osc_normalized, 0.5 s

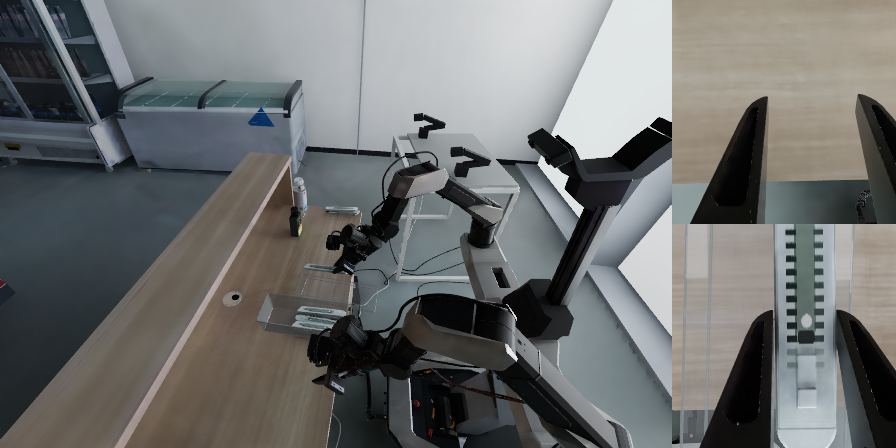R 497 -163 105, 64 -4 -77, -5 -100 1, 22. L 500 204 136, 71 -4 -70, -6 -100 0, 33. Camera 422 538 864, 8 -78 -62, -99 -11 0

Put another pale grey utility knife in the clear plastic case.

[0.009, 0.440, 0.003, 0.012, 0.012, 0.000, 1.00, 0.000, 0.000, 0.000, 0.000, 0.000, 0.000, 0.36]
